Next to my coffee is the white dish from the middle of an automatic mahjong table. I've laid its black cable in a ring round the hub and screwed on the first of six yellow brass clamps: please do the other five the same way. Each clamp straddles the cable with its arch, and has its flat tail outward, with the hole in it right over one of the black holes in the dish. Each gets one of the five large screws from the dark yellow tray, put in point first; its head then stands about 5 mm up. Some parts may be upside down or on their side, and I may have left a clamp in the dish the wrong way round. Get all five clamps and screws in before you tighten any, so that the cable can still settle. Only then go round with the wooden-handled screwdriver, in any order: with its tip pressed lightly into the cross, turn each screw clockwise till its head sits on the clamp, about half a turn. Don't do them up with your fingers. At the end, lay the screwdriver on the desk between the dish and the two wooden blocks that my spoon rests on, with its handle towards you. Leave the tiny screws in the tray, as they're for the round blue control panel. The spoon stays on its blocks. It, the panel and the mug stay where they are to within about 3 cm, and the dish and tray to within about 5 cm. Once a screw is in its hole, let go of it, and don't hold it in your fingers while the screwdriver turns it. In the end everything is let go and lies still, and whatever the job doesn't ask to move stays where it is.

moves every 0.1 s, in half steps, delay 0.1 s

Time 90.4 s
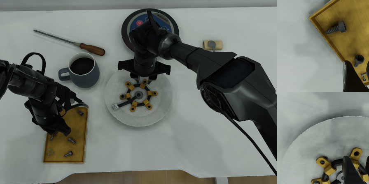C566 R508702351500600500600500497026 L443709314490598485582500443026

R464466510510448503500
R467470507509448502500
R465470508509448502505
R468472508509450502505
R477476510509464502500
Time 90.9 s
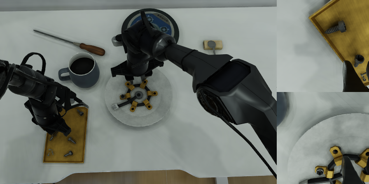C566 R503700351498600502595502532030 L443709314490598485582500443026

R478478508507466501500
R477478510509466502500
R477476510509466502500
R475478509509466502500
R474478510509466502500
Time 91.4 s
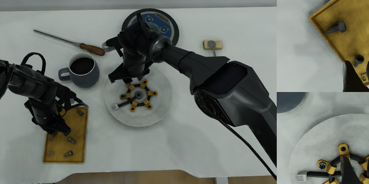C566 R501700350497600503585501552030 L443709314490598485582500443026

R479480514509476502500
R484480513507486501500
R490480513506494502500
R491480511506496502500
R490480513506496502500
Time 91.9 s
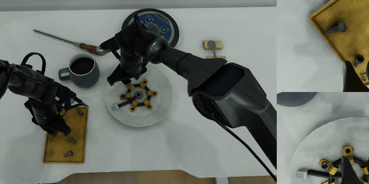C566 R499700350496600504580501560030 L443709314490598485582500443026

R491480511
R493480509
R492484507
R493486505
R496488505
